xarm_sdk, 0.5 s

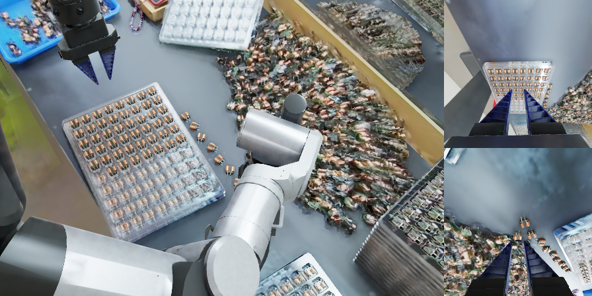R 451 -148 32, 10 11 -99, -77 63 0, 27. L 288 236 127, -2 -17 -98, 100 -10 0, 27. Camera 115 -467 914, 30 44 -85, 82 -57 0
right.set_servo_cartesian([450.6, -147.6, 31.7, -179.9, 8.6, -129.4])
right.set_gripper_position(221)
left.set_servo_cartesian([288.3, 236.4, 126.7, 179.9, 10.1, 84.4])
left.set_gripper_position(226)

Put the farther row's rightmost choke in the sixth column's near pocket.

right.set_servo_cartesian([449.6, -149.0, 17.5, -180.0, 8.0, -129.4])
right.set_gripper_position(86)
left.set_servo_cartesian([288.3, 236.4, 126.6, 179.9, 10.2, 84.4])
left.set_gripper_position(223)
